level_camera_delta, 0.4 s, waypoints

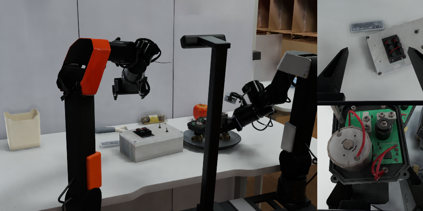R 217 457 1340, -81 54 22, 27 1 96, 46. L -95 310 1238, -17 64 75, 98 0 22, 82. Camera 528, 0 26 96, 100 0 0

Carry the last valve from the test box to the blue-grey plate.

R504518502501501501486 L501499500500500500501
